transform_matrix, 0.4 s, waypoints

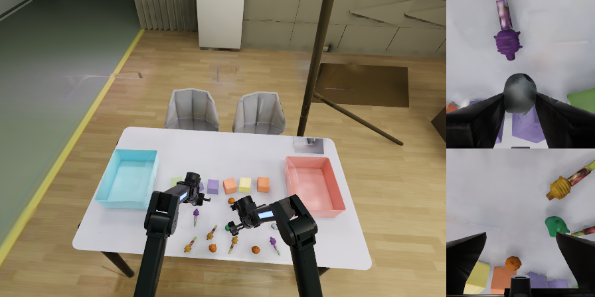R 380 -100 82, 25 10 -96, -38 92 -1, 84. L 519 134 69, 29 -7 -96, 23 97 0, 29. Camera -42 35 1152, 64 -4 -77, -4 -100 2
right matrix: -0.890 -0.383 0.248 0.380 -0.370 0.924 0.096 -0.100 -0.266 -0.006 -0.964 0.082; gripper: 0.084
left matrix: -0.931 0.229 0.285 0.519 0.218 0.974 -0.069 0.134 -0.293 -0.002 -0.956 0.069; gripper: 0.029

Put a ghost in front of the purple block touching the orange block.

right matrix: -0.890 -0.383 0.246 0.380 -0.370 0.924 0.097 -0.100 -0.265 -0.005 -0.964 0.082
left matrix: -0.941 0.225 0.254 0.539 0.216 0.974 -0.063 0.134 -0.261 -0.004 -0.965 0.026; gripper: 0.000
